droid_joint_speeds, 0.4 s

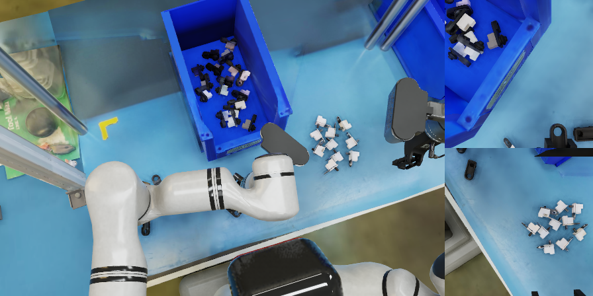R joints 20 40 -86 -113 -76 -104 159, 216 -348 192, 0 0 -100, 86 -51 0, 47. L joints -94 -108 132 87 107 96 -224, 245 -38 75, 13 1 -99, -83 -55 -12, 19. Camera 134 53 908, 26 -8 -96, -30 -95 0

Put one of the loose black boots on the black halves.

[0.00, 0.00, 0.00, 0.00, 0.00, 0.00, 0.00, 0.27, 0.24, 0.56, -0.16, 0.57, -0.28, 0.15, 0.21, 1.00]
